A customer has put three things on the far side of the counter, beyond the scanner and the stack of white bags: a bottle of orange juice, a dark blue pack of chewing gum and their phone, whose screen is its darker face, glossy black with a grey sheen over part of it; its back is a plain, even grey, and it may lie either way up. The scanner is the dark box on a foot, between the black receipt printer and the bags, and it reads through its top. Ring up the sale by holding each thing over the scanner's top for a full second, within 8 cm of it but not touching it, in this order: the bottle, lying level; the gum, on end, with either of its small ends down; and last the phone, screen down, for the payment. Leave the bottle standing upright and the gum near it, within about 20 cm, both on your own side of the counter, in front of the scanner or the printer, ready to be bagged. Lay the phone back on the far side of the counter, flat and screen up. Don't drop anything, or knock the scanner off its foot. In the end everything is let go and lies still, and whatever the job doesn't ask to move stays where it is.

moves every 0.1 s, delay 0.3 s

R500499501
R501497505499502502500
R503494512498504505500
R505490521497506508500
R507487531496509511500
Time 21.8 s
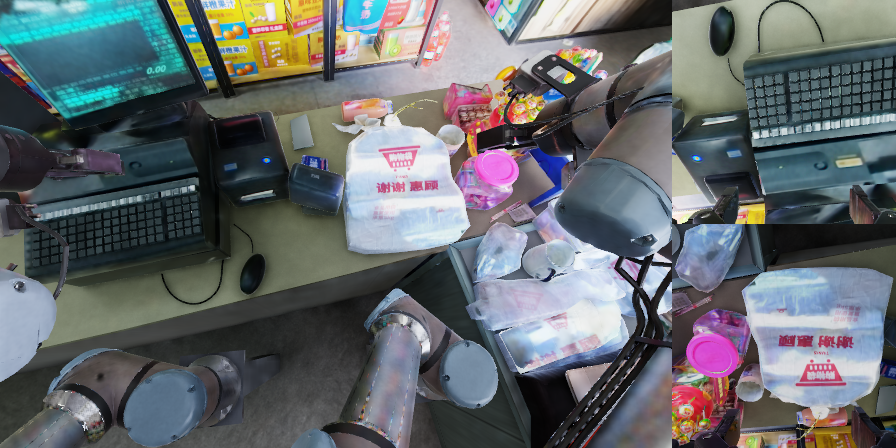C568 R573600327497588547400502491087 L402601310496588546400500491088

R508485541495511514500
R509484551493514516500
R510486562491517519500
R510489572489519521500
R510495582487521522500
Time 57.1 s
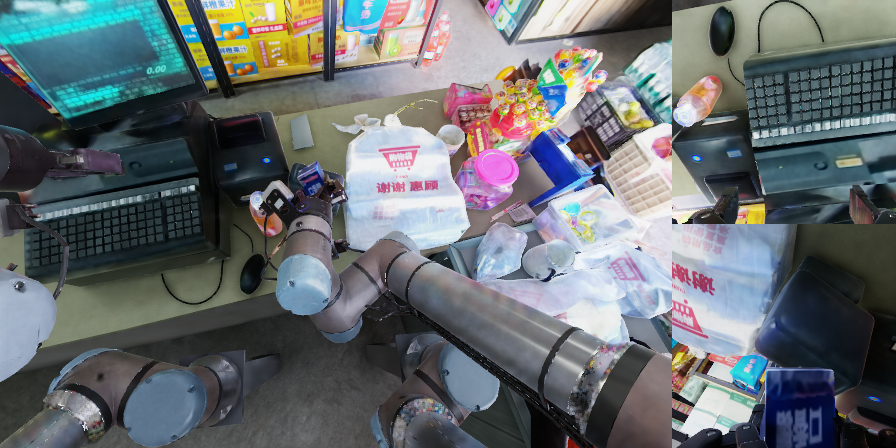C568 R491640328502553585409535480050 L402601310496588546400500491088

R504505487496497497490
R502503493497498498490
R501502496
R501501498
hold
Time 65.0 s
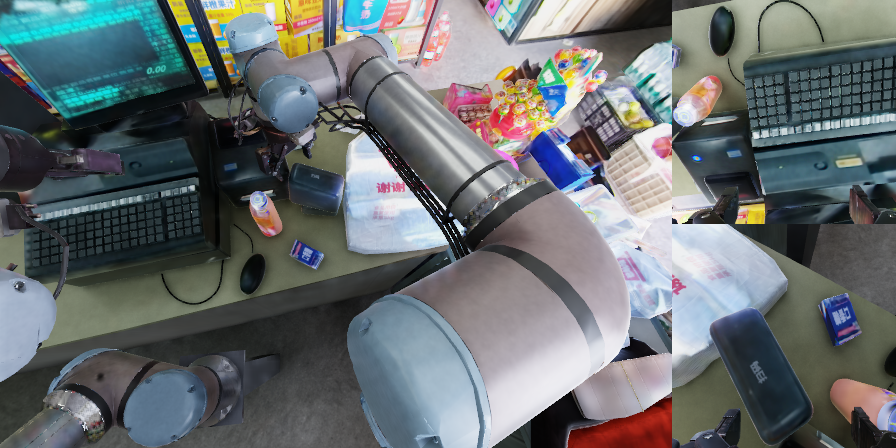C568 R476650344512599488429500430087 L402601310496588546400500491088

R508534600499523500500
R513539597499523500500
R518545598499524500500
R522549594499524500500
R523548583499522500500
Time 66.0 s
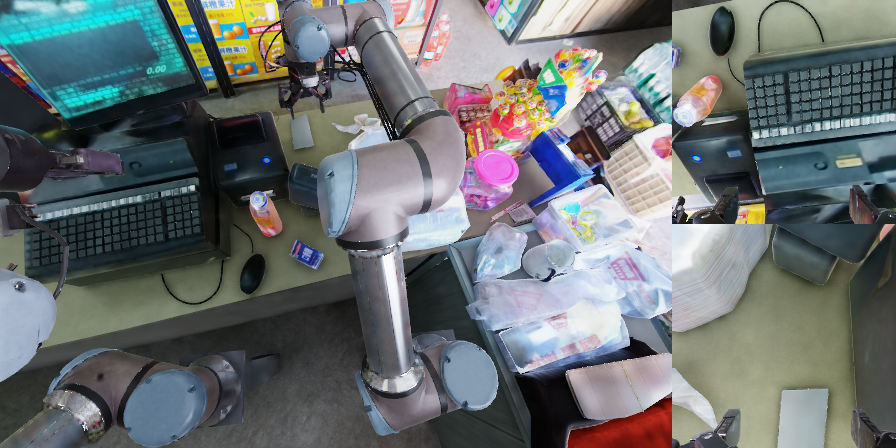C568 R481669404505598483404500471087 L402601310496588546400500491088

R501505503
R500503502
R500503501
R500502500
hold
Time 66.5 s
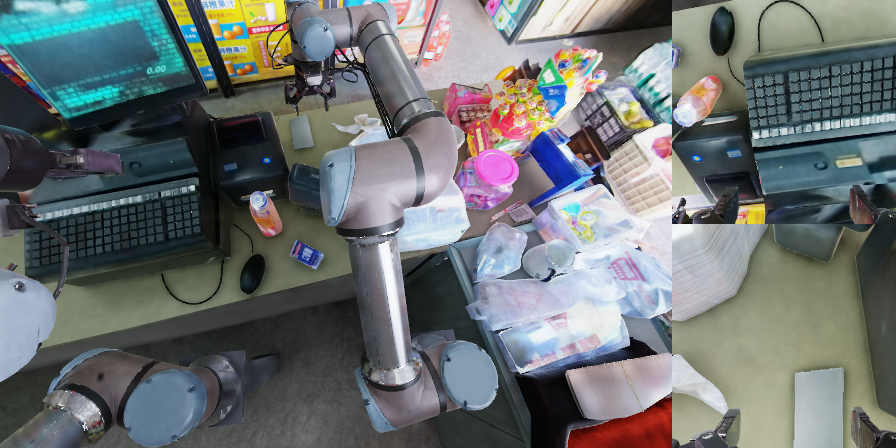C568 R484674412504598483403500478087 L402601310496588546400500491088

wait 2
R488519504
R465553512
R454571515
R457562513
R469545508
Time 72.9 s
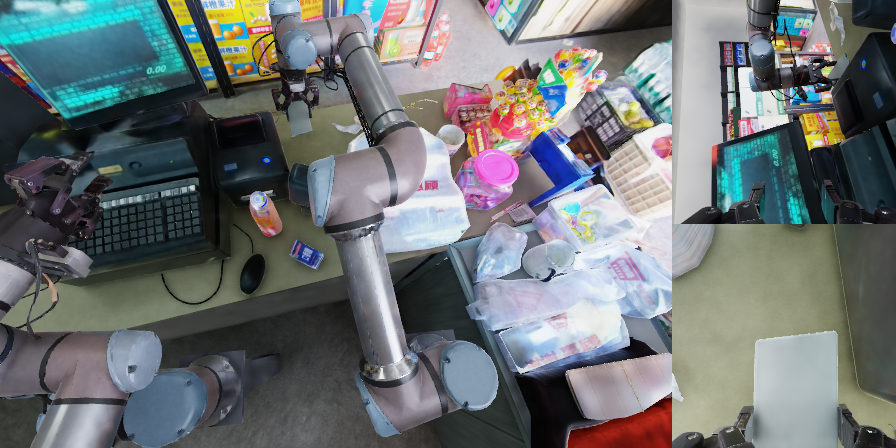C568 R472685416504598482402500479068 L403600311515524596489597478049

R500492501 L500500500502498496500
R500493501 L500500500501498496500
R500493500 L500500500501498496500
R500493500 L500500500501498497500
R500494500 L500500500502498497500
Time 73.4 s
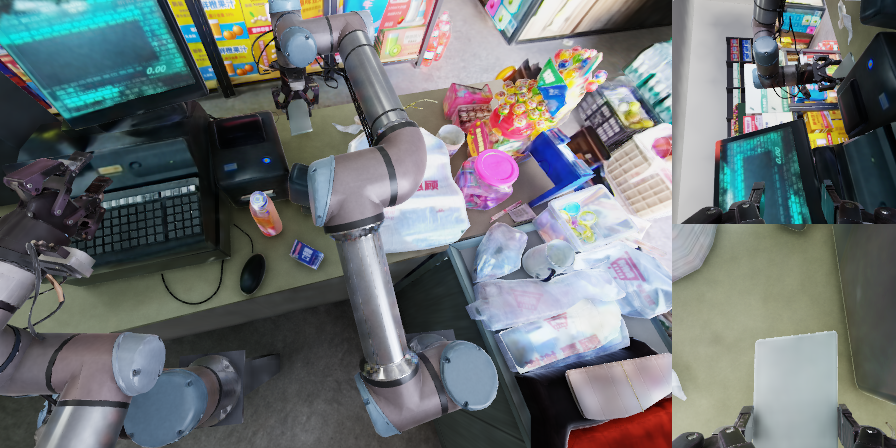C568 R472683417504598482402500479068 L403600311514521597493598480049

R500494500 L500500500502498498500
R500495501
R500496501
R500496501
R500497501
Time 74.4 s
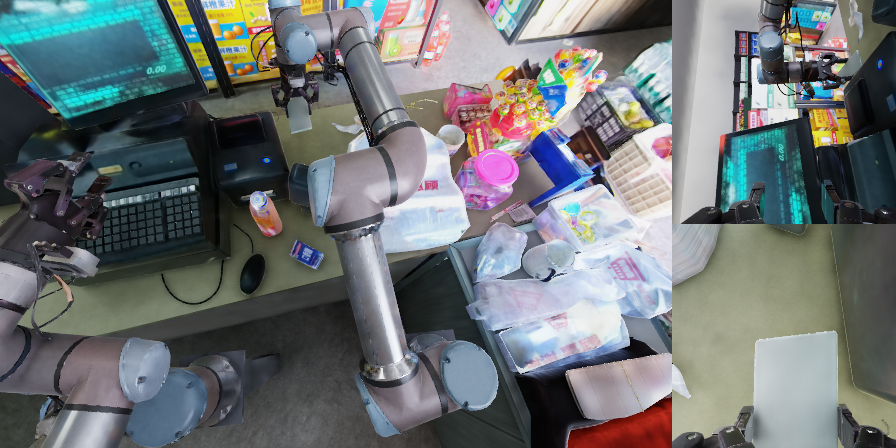C568 R472681417504598483402500479068 L403600311512518598497598482049

hold
L501500502
L504501509
L509502520501501501500
L517504533
L526506545503502502500
L537509556504503502500
L550513563505503502500
L563517567506504502500
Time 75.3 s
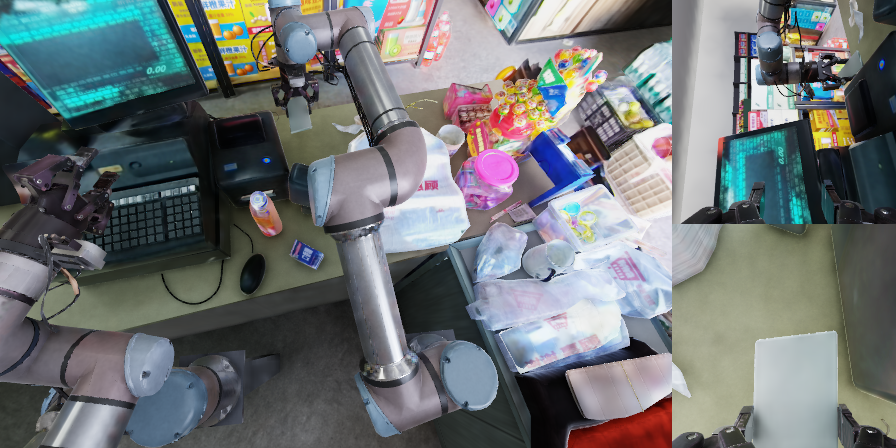C568 R472681417504598483402500479068 L404600315512518598497598482049

L577523566506504502500
L590528561506504501500
L600534553507504500500
L608539541507504499500
L612544528507504498500
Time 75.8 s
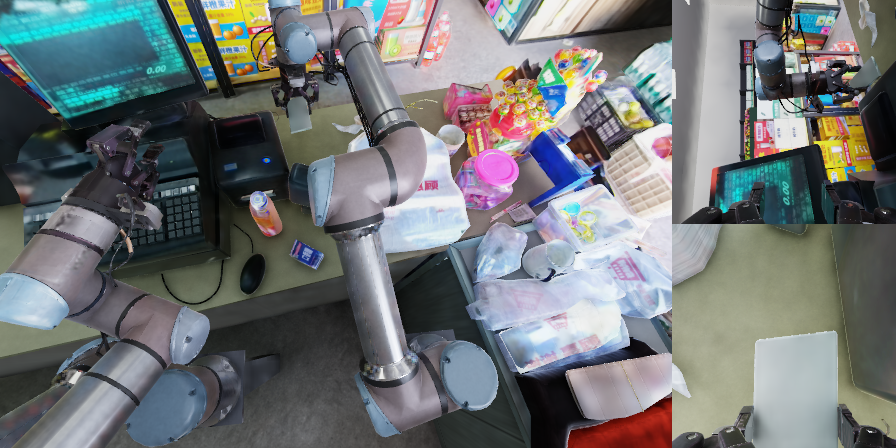C568 R472681417504598483402500479068 L420605334515514598494599487049

L613549513506504497500
L609552499506504497500
L602553487505504496500
L592553478504503496500
L580551472504503496500
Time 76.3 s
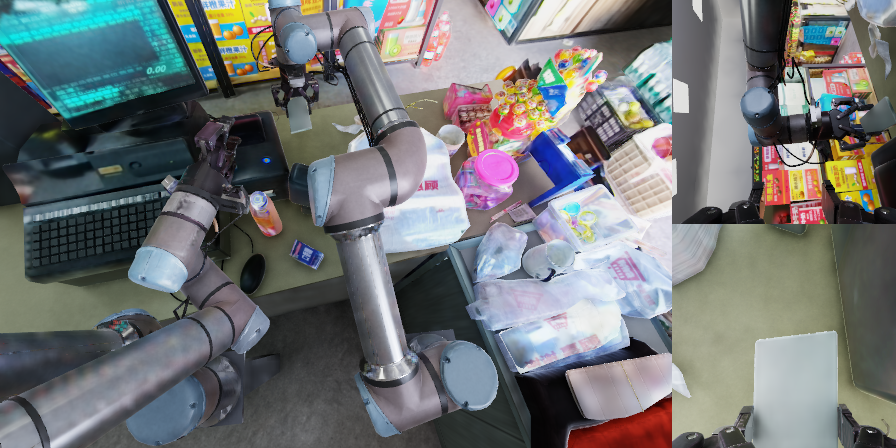C568 R472681417504598483402500479068 L451616346520507598494600494049

L568547469503503496500
L555542469502503496500
L542534472501502497500
L529525478
L518516486
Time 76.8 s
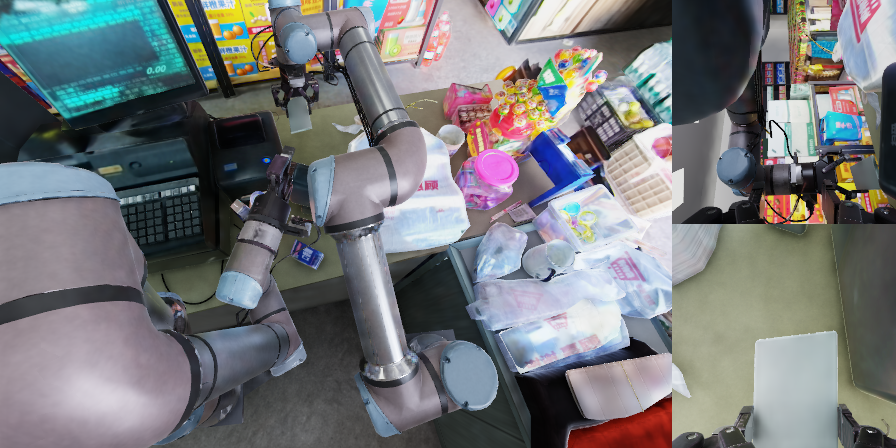C568 R472681417504598483402500479068 L478632340523502597497600499049

L510509492
L505505496
L503503498
L502501499
hold
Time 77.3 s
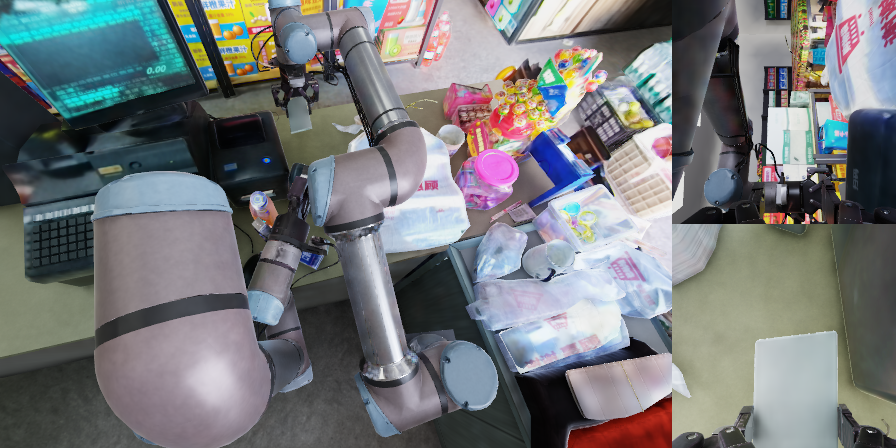C568 R472681417504598483402500479068 L487639335525501597499600500049

hold
hold
hold
hold
R501498498
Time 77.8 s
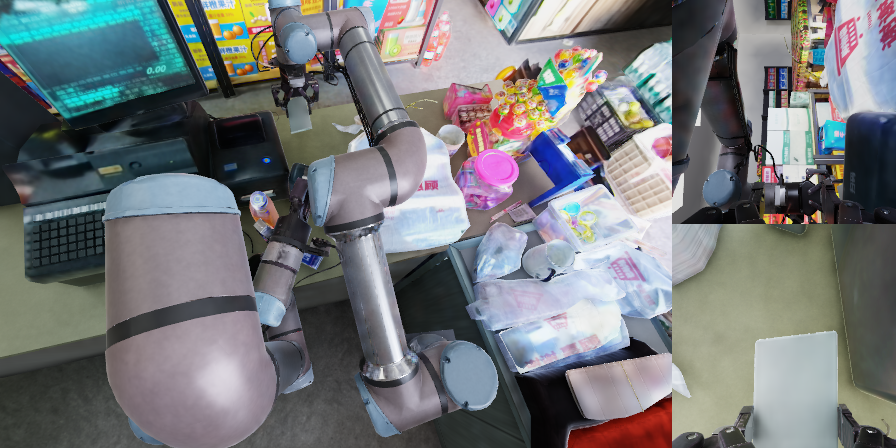C568 R472681417504598483402500479068 L487639334525501597500600500049

R501491494500502500490
R503480486500504500490
R504465477501507500490
R506453466501509500490
R509444454501512500490
R511437441501513500490
R514434428500515500490
R517434416500516500490
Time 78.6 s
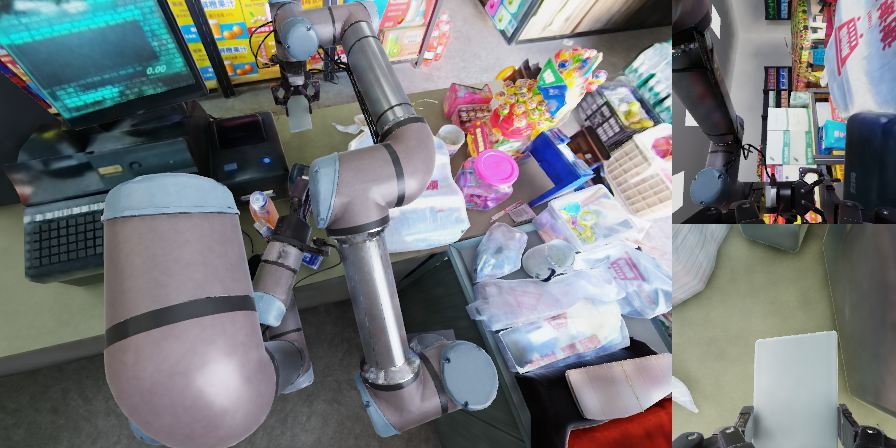C568 R473676413503598483402500483068 L487639334525501597500600500049

R520437405500517500490
R522443397500518500490
R523451392500518500490
R524461391500517501490
R524470393500516501490
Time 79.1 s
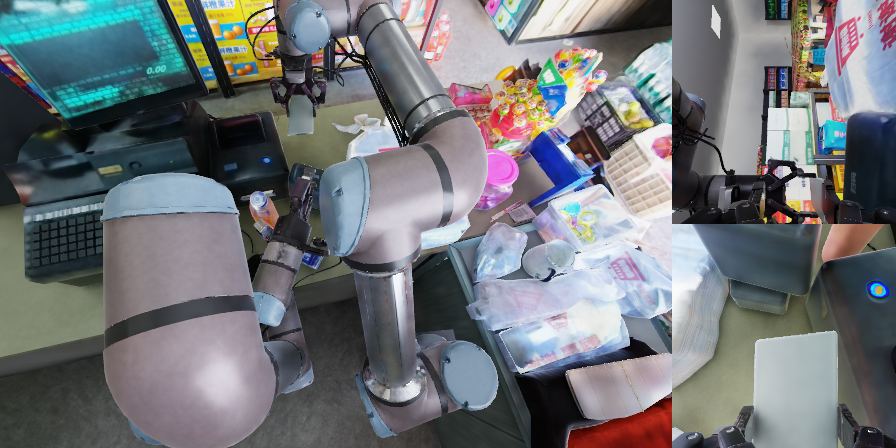C568 R478655391501598482400501499068 L487639334525501597500600500049

R523479400500515501490
R521487411500513500490
R517492426500510500490
R513496446500508500490
R508498465500505500490
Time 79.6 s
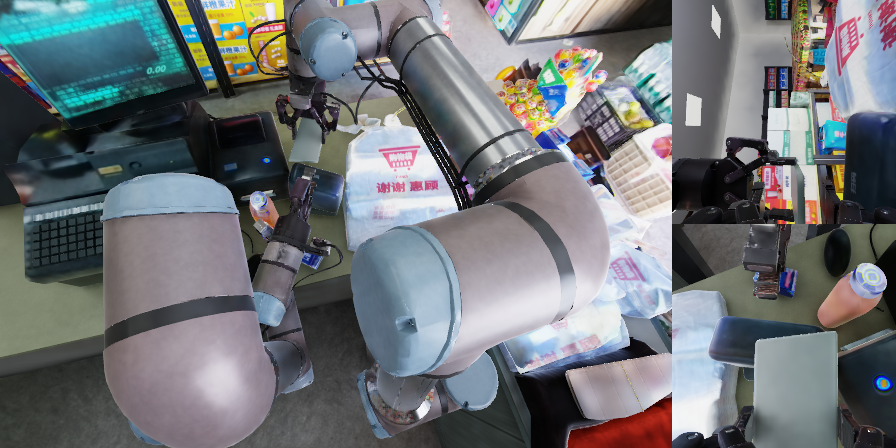C568 R485643359497598483401500517068 L487639334525500597500600500049

R504499479
R502499489
R500499494
R500499497
hold
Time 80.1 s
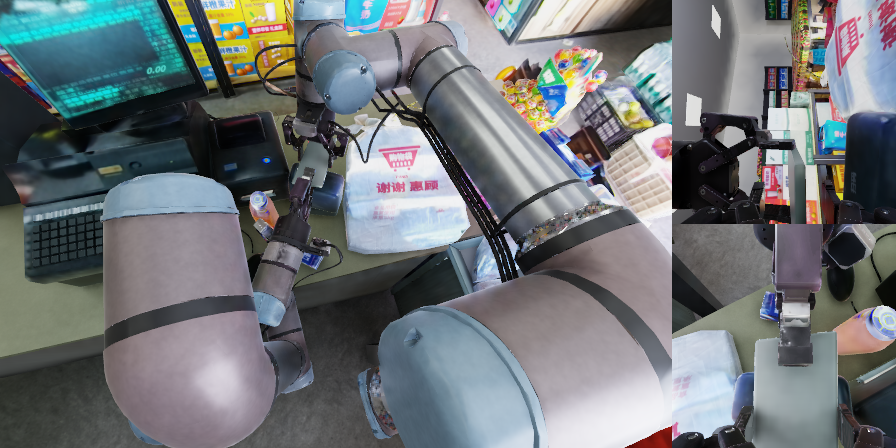C568 R489642344496598483403500525068 L487639334525500597500600500049

hold
hold
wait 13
L500501500500500500460
L500502500500500500460
L500502500500500500460
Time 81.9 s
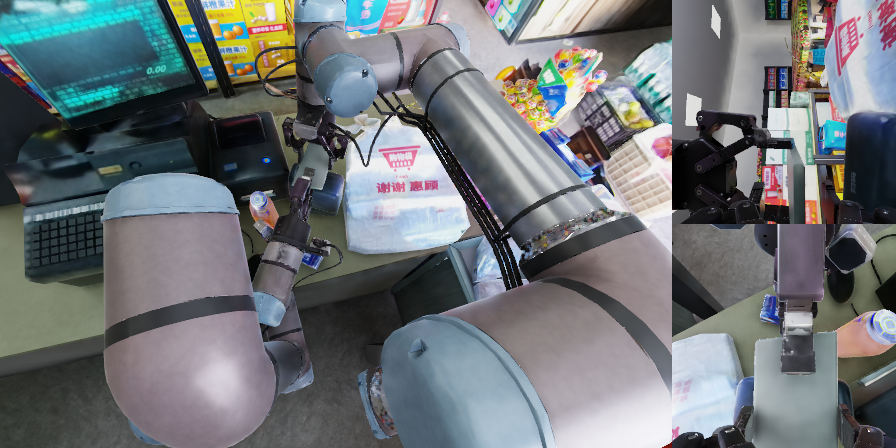C568 R489642343496598483403500525068 L487639334525501597500600500049

hold
L500501500501500500462
L500501500501500500477
L500500500500500500490
L500500500500500500490
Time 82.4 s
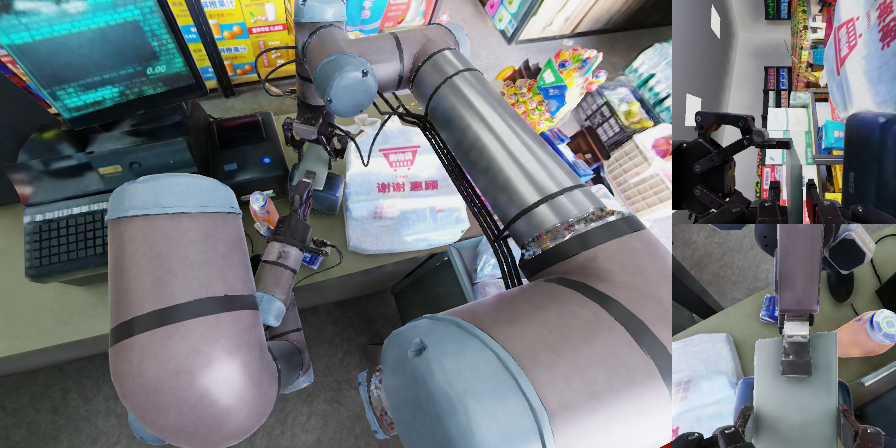C568 R489642343496598483403500525068 L487640334525501597500600500017

L500500500500500500490
hold
R500500500500500500520
R500500500500500500520
R500500500500500500520
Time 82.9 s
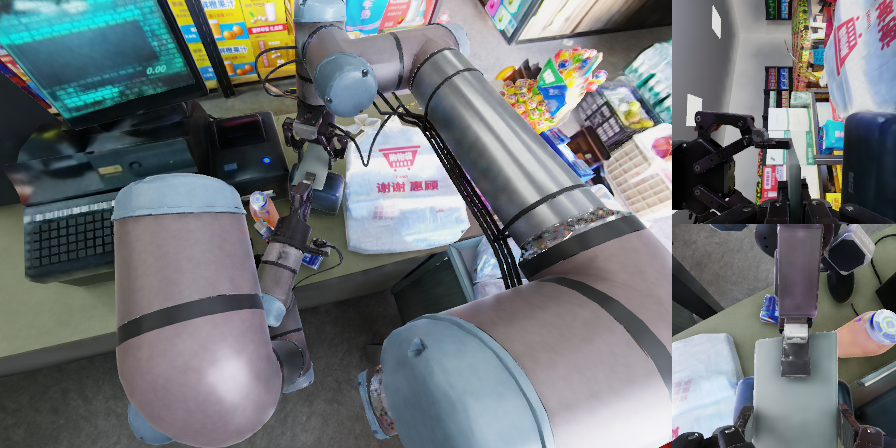C568 R489642343496598483403500525068 L487640334525500597500600500010

R500500500500500500520
R500494501500500500518
R500488502
R500483503
R501479504
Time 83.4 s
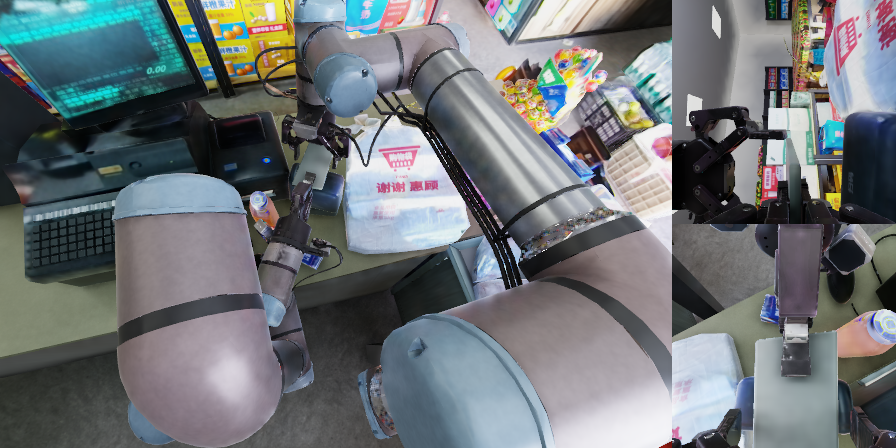C568 R489642343496598483403500525087 L487640334525500597499600500010

R501479504
R501484503
R501490502
R501495501
R500498501
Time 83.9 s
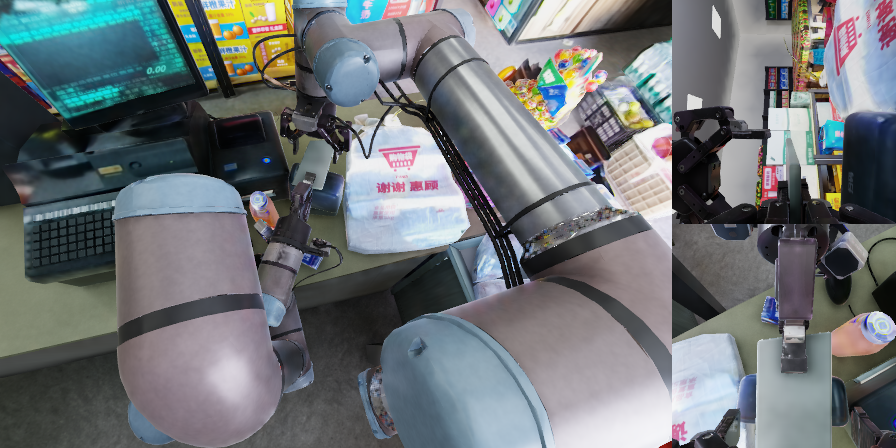C568 R489637344496598483403500525087 L487640334525500597499600500010

hold
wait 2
L500500500503500512490
L500500500506500524490
L500500500512500545490
L500500500516500562490
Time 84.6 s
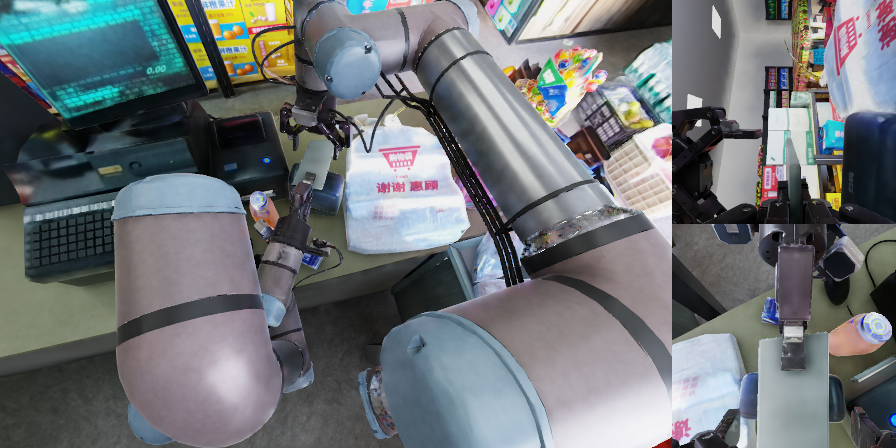C568 R489635344496598483403500525087 L487640334525500597499600500010

L500500500519500574490
L500500500521500582490
L500500500522500586490
L500500500523500588490
L500500500523500590490
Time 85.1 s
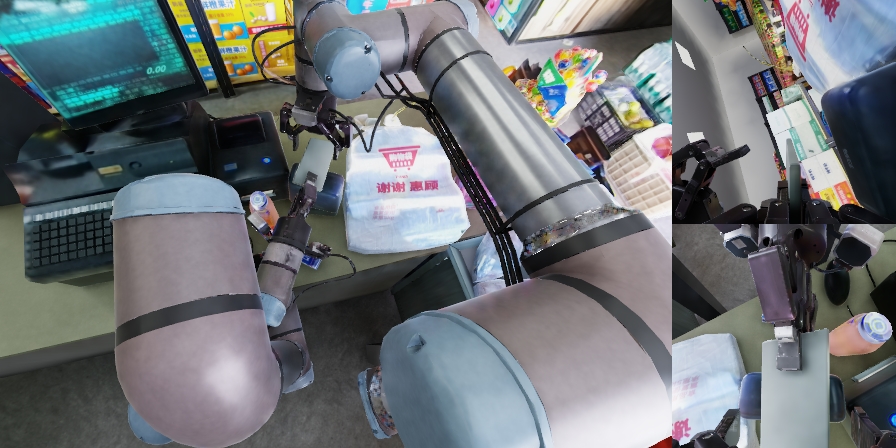C568 R489635344496598483403500525087 L487640334525500597454588512010

L500501499524500592490
L500501499524500593490
L500501499524500595490
L500501500525500597490
L500501500525500599490
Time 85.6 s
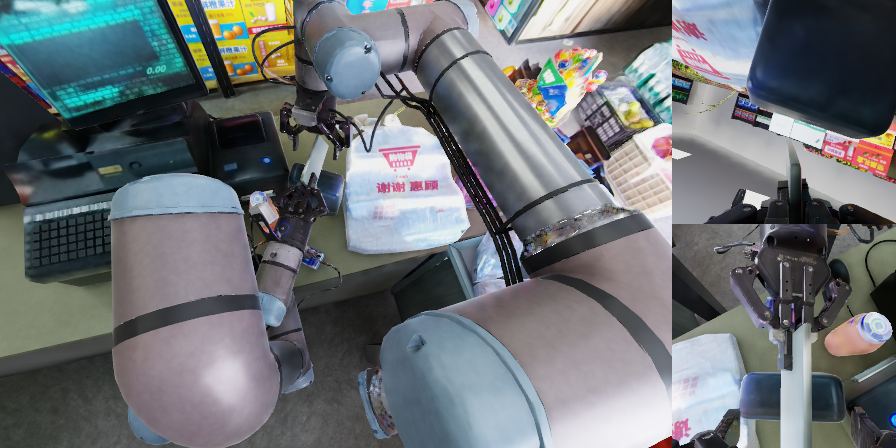C568 R489635344496598483403500525087 L487640334525500597405519524010

L500501500526500601490
L500501500526500603490
L501501500525500596490
L501501500523500588490
L501501500518500569490
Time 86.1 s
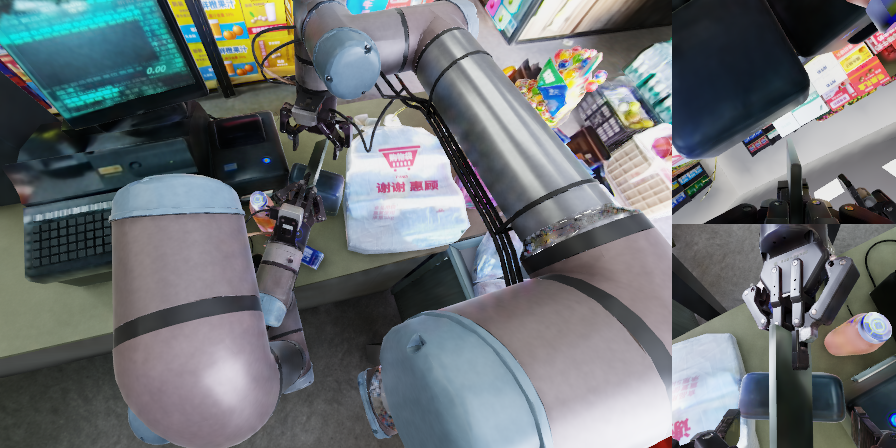C568 R489635344496598483403500525087 L487640334525500597425437519010

L501501500513500550490
L501501500508500531490
L501501500504500517490
L501501500502500508490
L501501500501500504490
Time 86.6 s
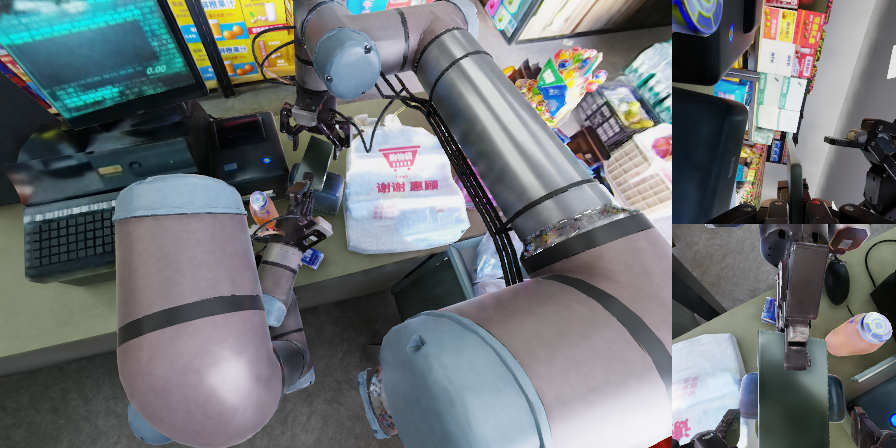C568 R489635344496598483403500525087 L487640334525500597489401503010

hold
hold
hold
hold
hold
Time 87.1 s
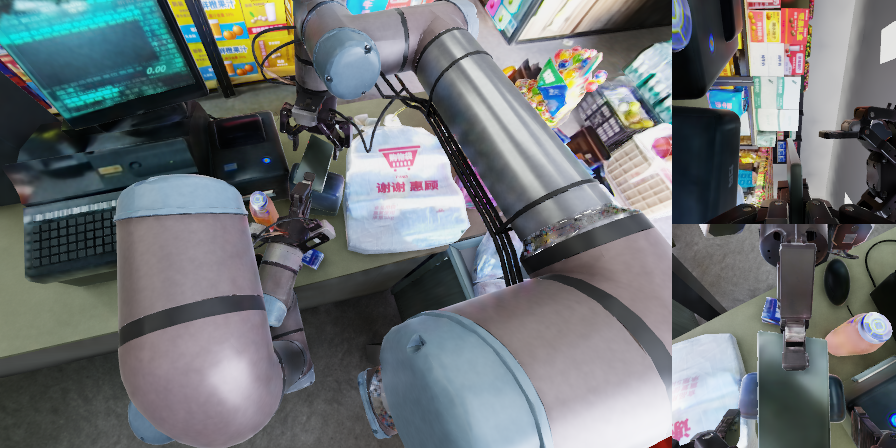C568 R489635344496598483403500525087 L487640334525500597500400500010

hold
R501505499503500499500
R501516499510500497500
R501525497517500496500
R501527496518500496500
R500521496515500497500
R500514497510500498500
R500508498505500499500
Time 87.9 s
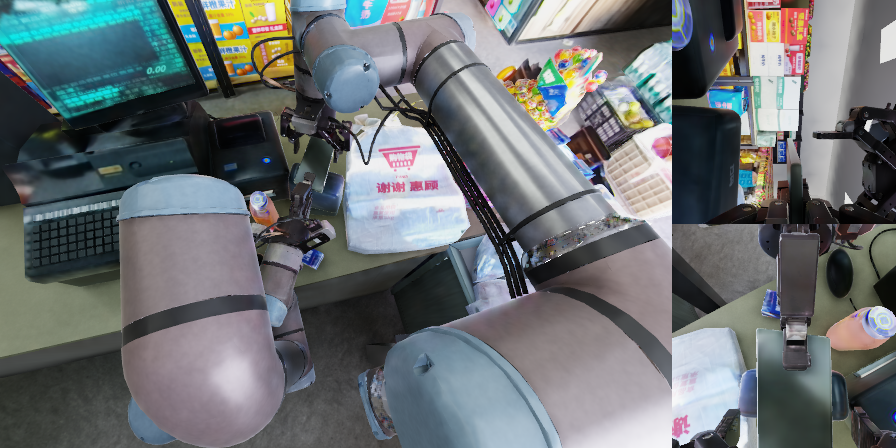C568 R490638344498599489403500525087 L487640334525500597500400500010

R500504499
hold
hold
hold
hold
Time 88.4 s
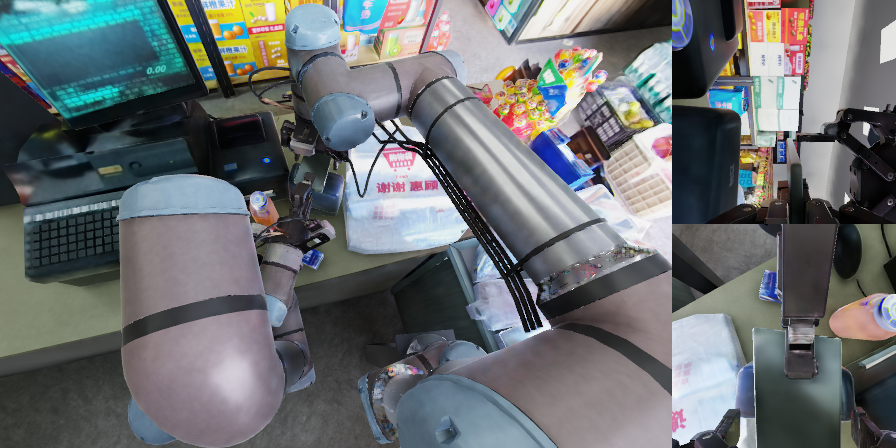C568 R490642343500600500403500525087 L487640334525500597500400500010

R500499500500500500460
R500499500500500500460
R500499500500500500460
hold
R500499501500500500460
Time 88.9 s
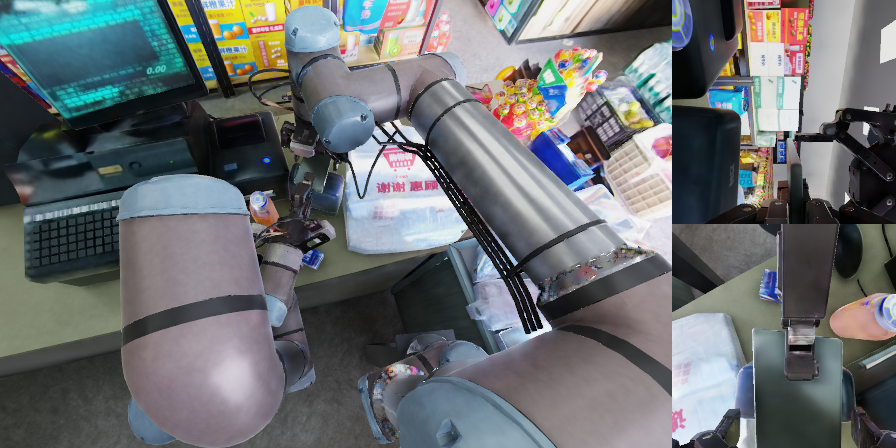C568 R490643343500600500403500525087 L487640334525500597500400500010

R500500500500500500460
R500500500500500500460
R500500500500500500460 L499500500500500500539
L499500500500500500539
L499500500500500500539
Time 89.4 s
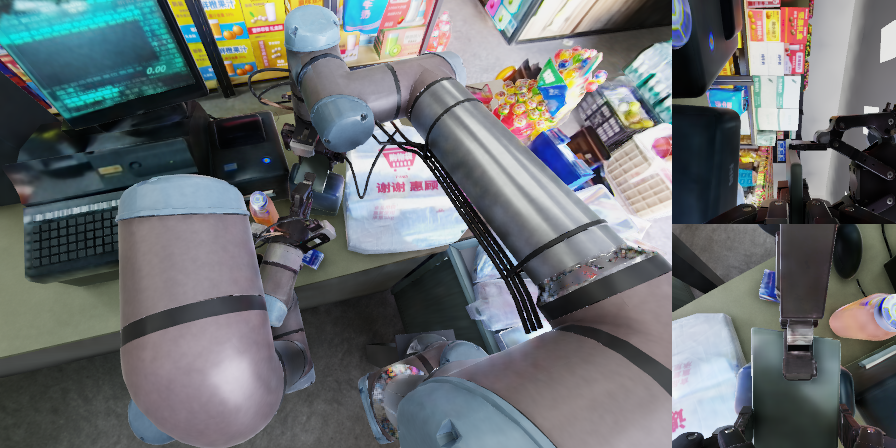C568 R490642343500600500403500525068 L487640334525500597500400500010

L499500500500500500539
L499500500500500500531
L499500500500500500516
hold
hold
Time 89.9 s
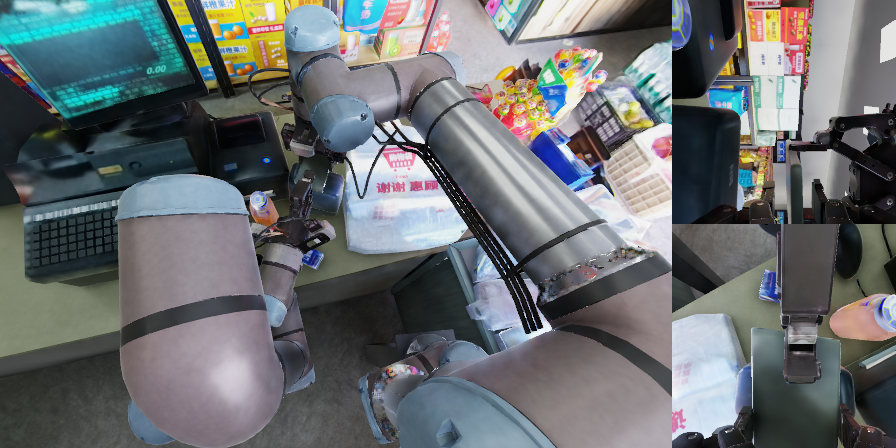C568 R490642343500600500403500525068 L487640334525500597500400500033

hold
R499501507
R494504524500498500490
R489509550500496500490
R483518579500493499490
R478530607500491499490
R476545627500490499490
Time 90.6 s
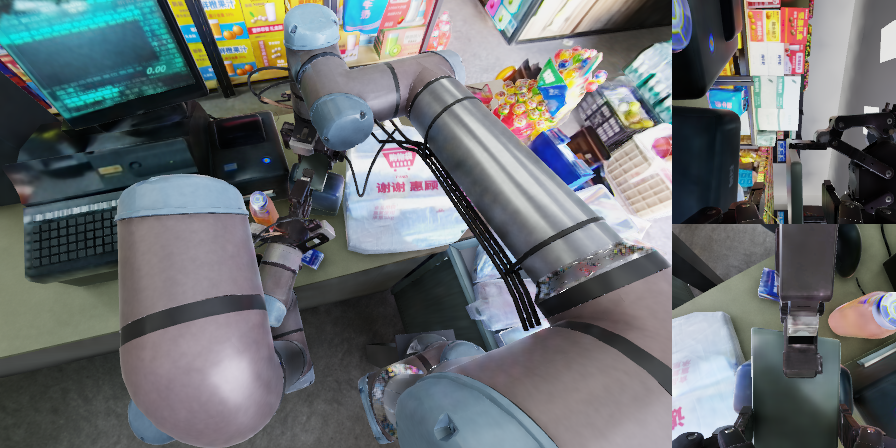C568 R489642345500600500403500525068 L487640334525500597500400500049

R481540603500492500490
R482553609500491500490
R484565610500491500490
R488554586500493500490
R490564588500492500490
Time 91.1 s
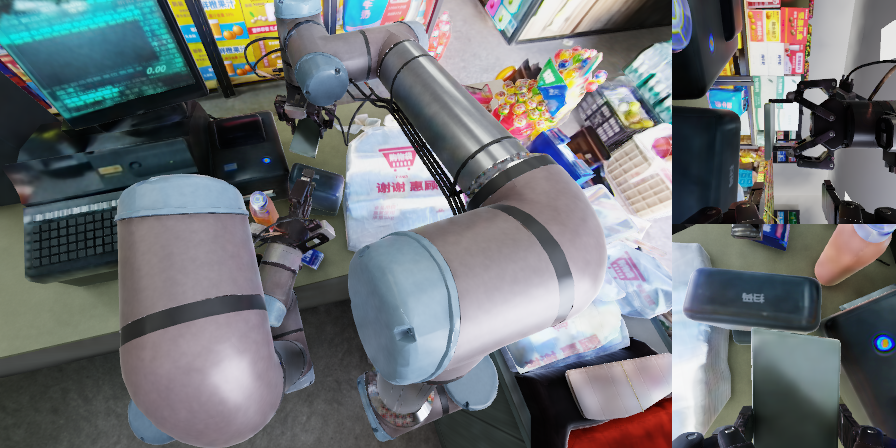C568 R483651374500600500401500516068 L487640334525500597500400500049

R492567582500493500490
R494567575499493500490
R497558561499494500490
R499541541499496500490
R500526524
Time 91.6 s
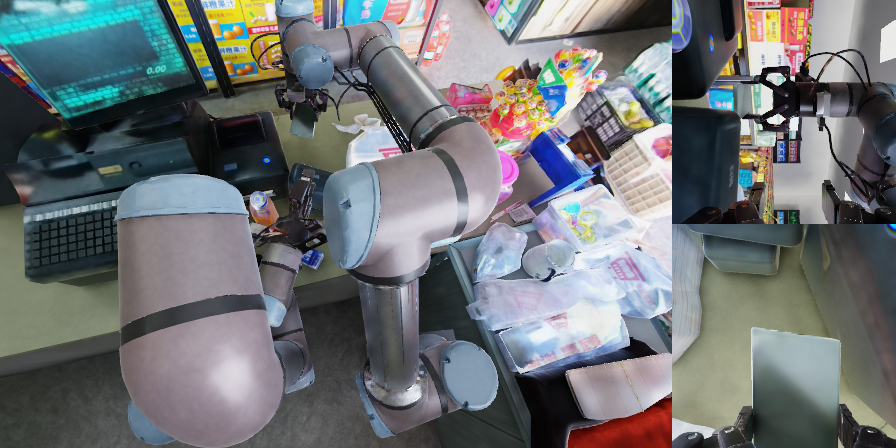C568 R479666400500600500400500509068 L487640334525500597500400500049

R501515512
R501508505
R501505502
R501503501
R501502501
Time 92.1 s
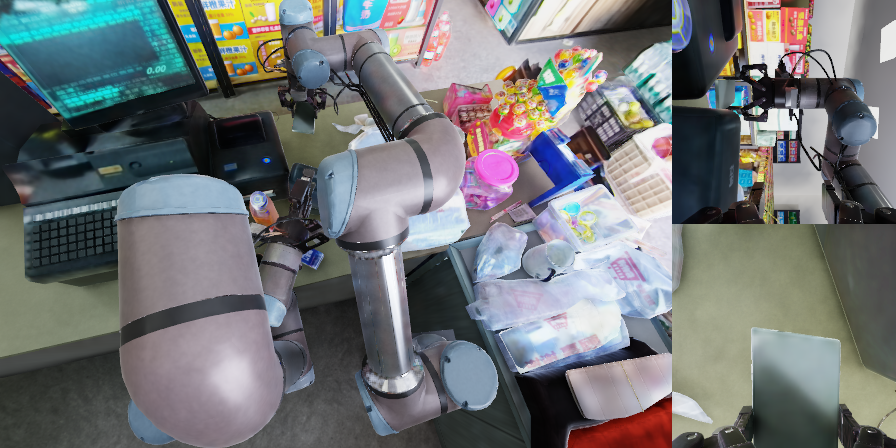C568 R478680414500600500400500504068 L487640334525500597500400500049

hold
hold
hold
hold
hold
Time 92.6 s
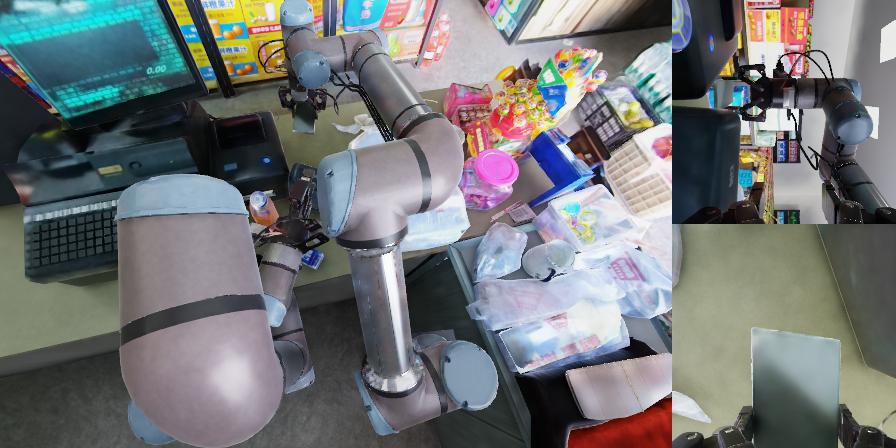C568 R478681415500600500400500504068 L487640334525500597500400500049

R500523501
R500567501
R500589499
R500580498
R500558498
R500534498
R500518498
R500509499
R500505499
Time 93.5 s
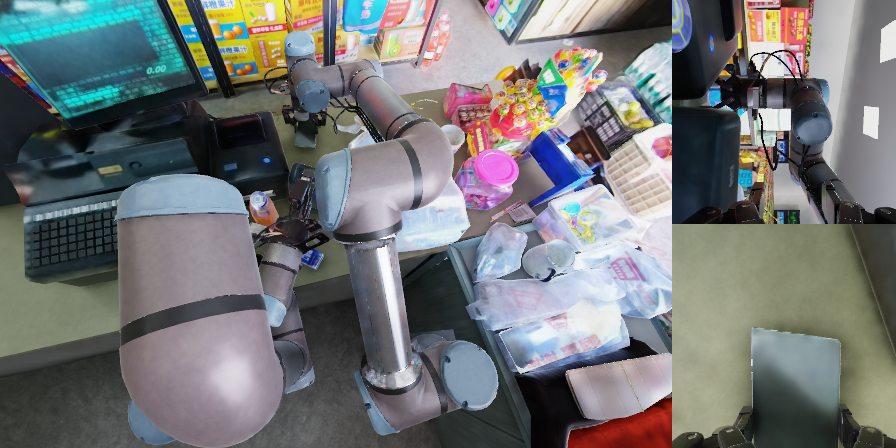C568 R478699415500600500400500504068 L487640334525500597500400500049

R500502499
hold
hold
hold
R500500499500500500520 L499495500
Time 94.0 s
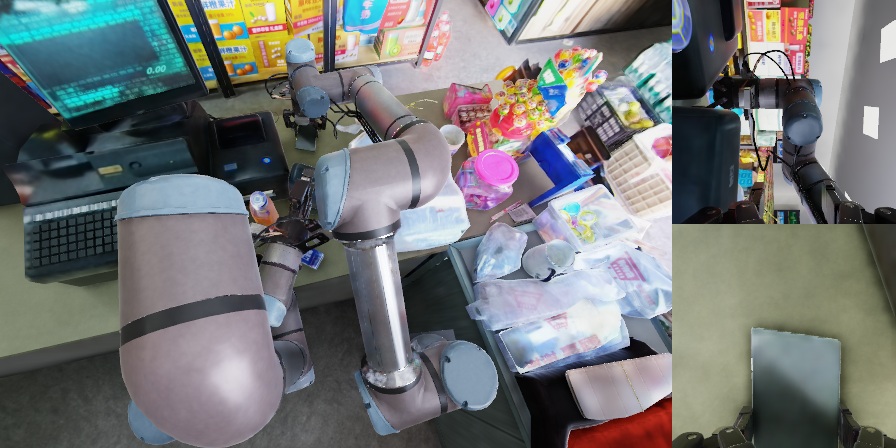C568 R478703415500600500400500504068 L487640334525500597500400500049

R500500499500500500520 L498490499
R500500499500500500520 L497486498
R500499499500500500520 L496483498
R500493498500500500518 L496481498500500500539
R499486498 L495479497500500500539
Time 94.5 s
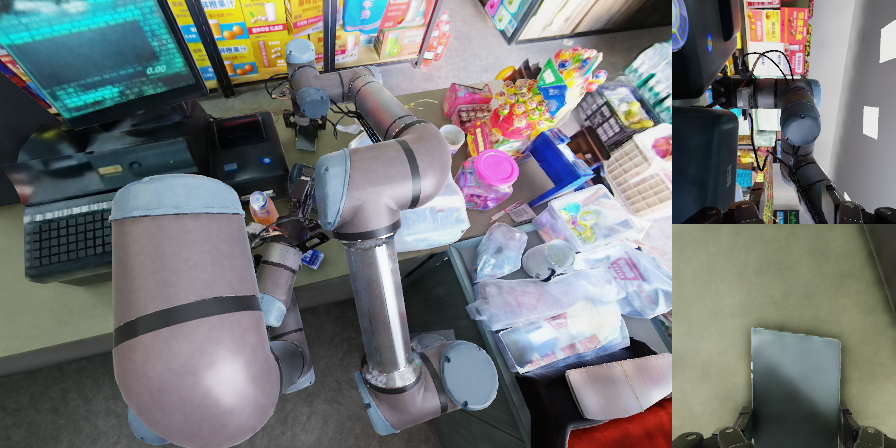C568 R478703415500600500400500504068 L487639334525500597500400500049

R499480497 L495478497500500500539
R499474496 L495477497500500500539
R498473496 L494477497500500500527
R498472495 L494477497500500500513
R498475496 L495480498
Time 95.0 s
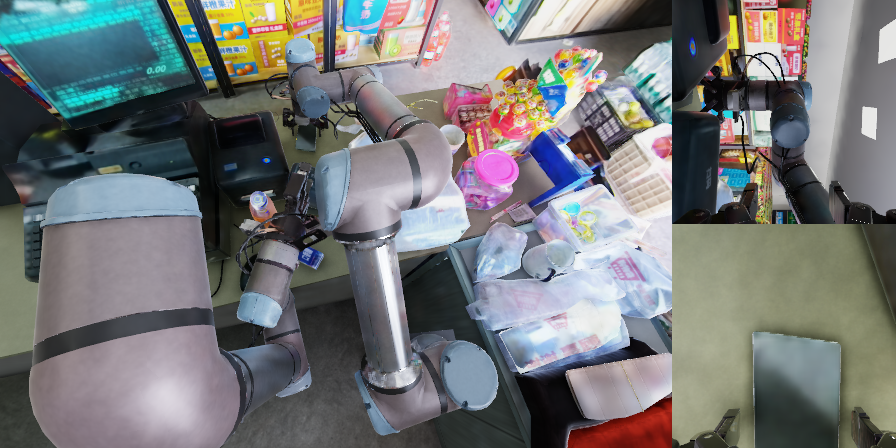C568 R478702414500600500400500504087 L486633333525500597500400500067

R498475496 L495480498
R498474497 L495480498
R498473497 L495479497
R498471496 L495478497
R498471496 L495477497
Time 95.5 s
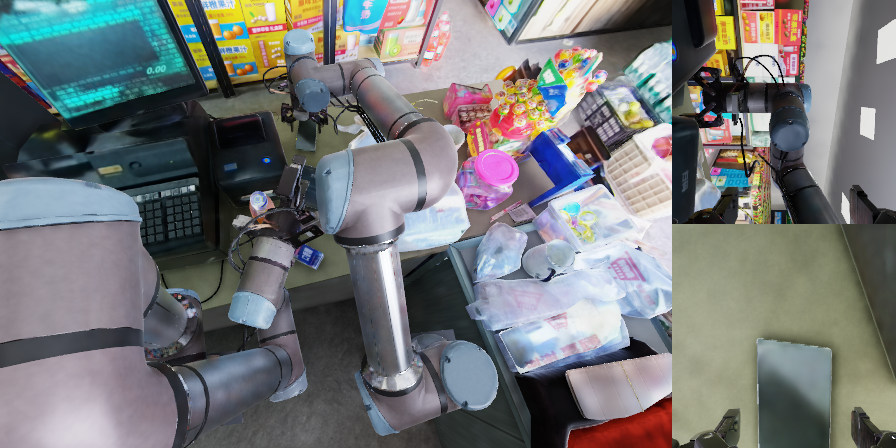C568 R478696413500600499400500504087 L484626333525500597500400500088

R498470496 L495477497
R498474497 L495480498
R499480498 L496486498
R499486499 L498491499
R499490500 L499496499
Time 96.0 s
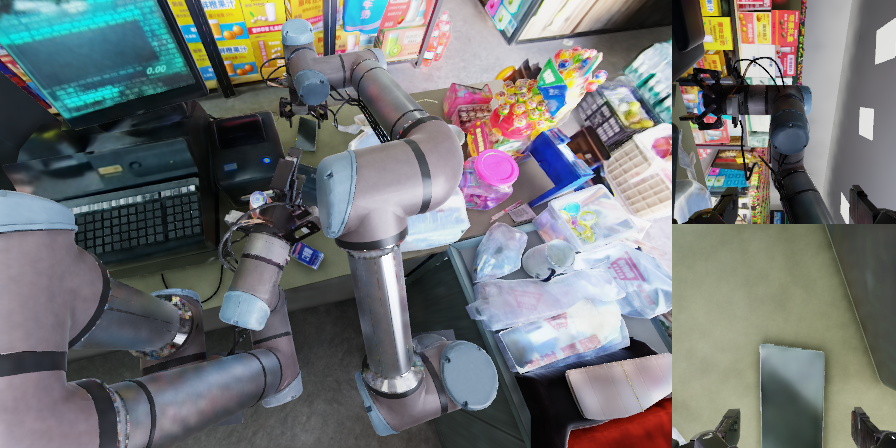C568 R478690412500600499400500504087 L483620332525500597500400500088

R499493500
R499494500
R499495500
R499496500
R499498500
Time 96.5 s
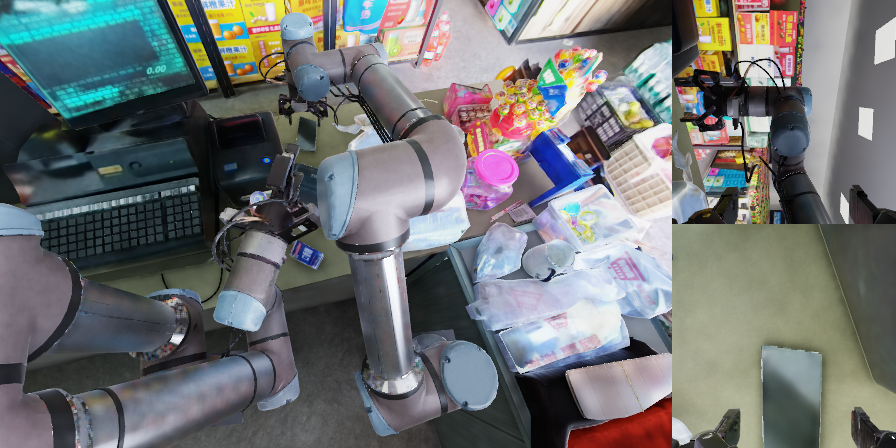C568 R478686411500600500400500504087 L482617331525500597500400500088

hold
hold
hold
hold
hold
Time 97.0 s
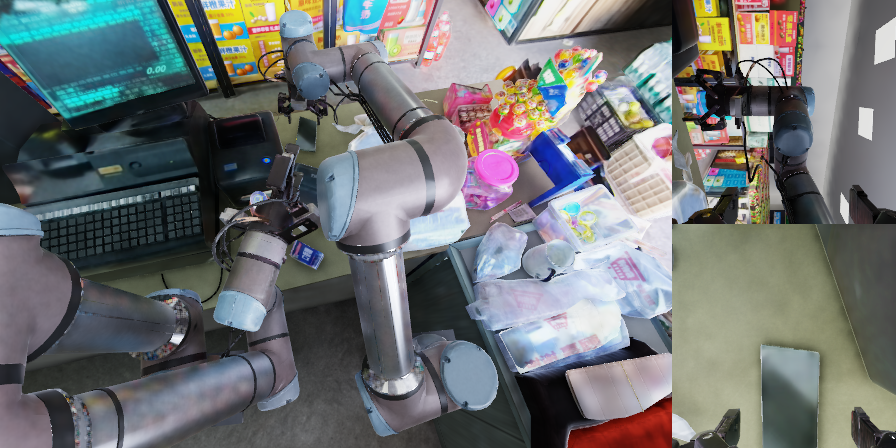C568 R477684411500600500400500504087 L482617331525500597500400500088

hold
hold
hold
hold
hold
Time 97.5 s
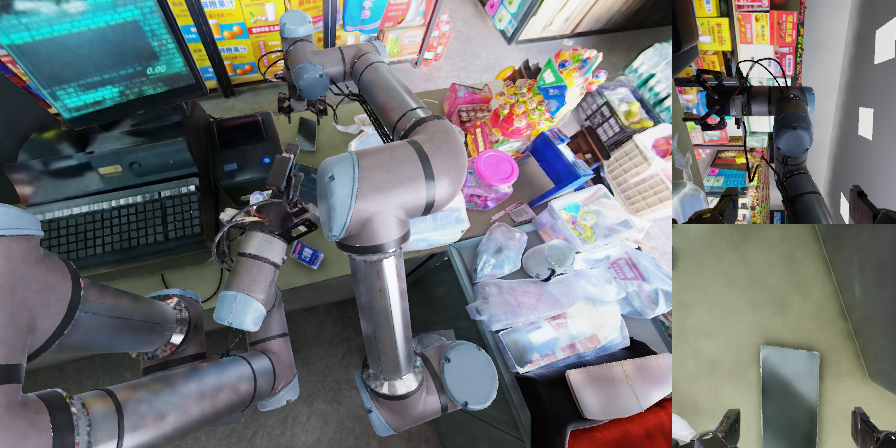C568 R477684411500600500400500504087 L482617331525500597500400500088

hold
hold
hold
hold
hold
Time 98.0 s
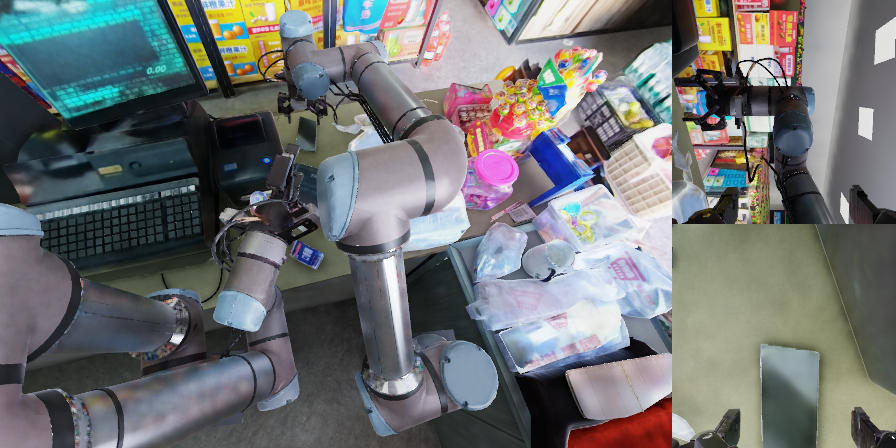C568 R477684411500600500400500504087 L482617331525500597500400500088

done
